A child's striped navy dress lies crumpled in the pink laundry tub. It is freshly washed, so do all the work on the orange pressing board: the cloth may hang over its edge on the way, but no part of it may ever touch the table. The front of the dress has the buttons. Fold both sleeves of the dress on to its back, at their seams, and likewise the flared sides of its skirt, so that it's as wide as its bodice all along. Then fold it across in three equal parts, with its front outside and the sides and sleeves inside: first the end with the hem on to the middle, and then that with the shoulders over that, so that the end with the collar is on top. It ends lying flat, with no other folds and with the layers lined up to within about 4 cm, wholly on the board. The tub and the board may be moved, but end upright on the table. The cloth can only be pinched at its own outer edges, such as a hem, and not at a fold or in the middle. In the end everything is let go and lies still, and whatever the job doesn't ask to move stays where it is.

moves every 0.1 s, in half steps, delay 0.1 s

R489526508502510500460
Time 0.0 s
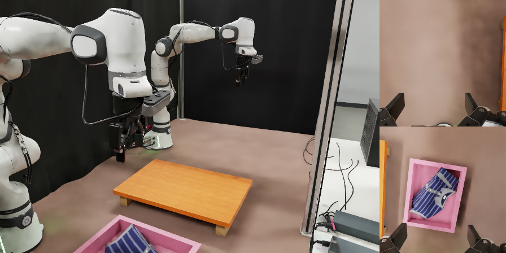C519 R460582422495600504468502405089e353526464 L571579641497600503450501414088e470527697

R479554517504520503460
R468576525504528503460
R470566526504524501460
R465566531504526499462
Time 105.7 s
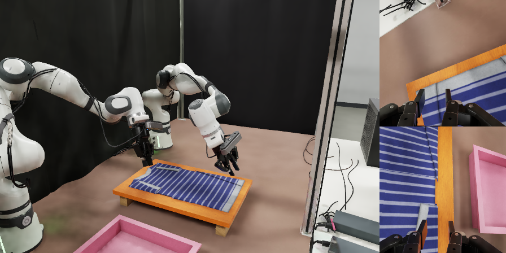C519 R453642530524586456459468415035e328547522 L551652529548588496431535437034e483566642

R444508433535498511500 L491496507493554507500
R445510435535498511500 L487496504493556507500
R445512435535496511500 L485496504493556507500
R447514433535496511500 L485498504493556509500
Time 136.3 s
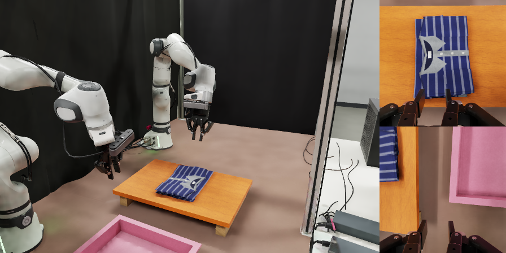C519 R429632489508598519458521412035e307536491 L509628566486594469410501543034e468528689

L499498496
L499496496
L501496496
hold
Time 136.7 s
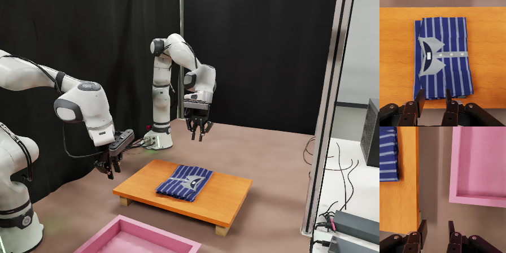C519 R429632489508598519458521412035e307536491 L509628566485594469410500543034e469528689

hold
hold
hold
hold
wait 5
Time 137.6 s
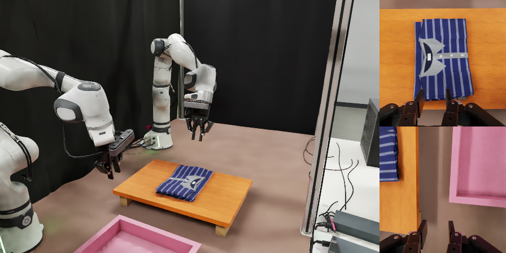C519 R429632489508598519458521412035e307536491 L509627565485594468410500544034e470528689

hold
hold
hold
hold
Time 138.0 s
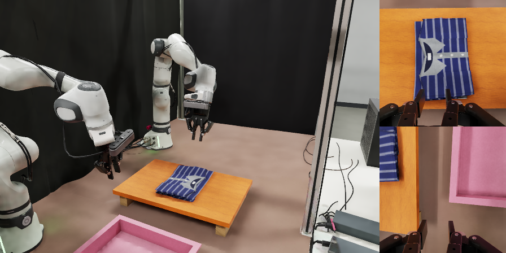C519 R429632489508598519458521412035e307536491 L509627565485594468410500544034e470528689

hold
hold
hold
hold
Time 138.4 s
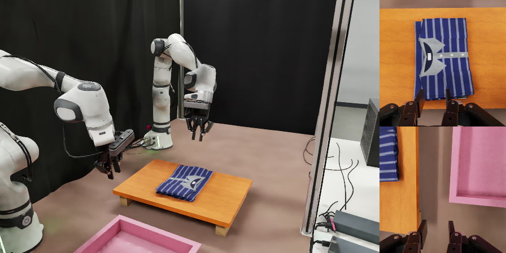C519 R429632489508598519458521412035e307536491 L509627565485594468410500544034e470528689

done
